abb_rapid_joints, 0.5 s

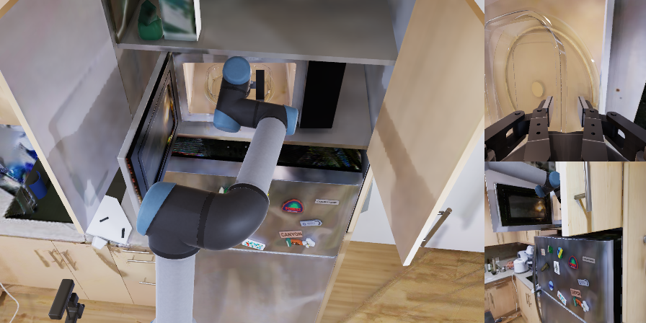R joints -193 -69 78 -131 -83 78, 773 -4 343, 54 1 -84, -84 -2 -54, 32. Camera -326 -48 1336, 64 2 -77, 3 -100 0
MoveAbsJ [-192.7,-69.1,78.5,-131.5,-82.7,78.1], vmax, fine, tool0;
g_MoveTo 32.0;

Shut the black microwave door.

MoveAbsJ [-193.2,-72.7,79.0,-128.4,-82.4,77.7], vmax, fine, tool0;
g_MoveTo 31.5;
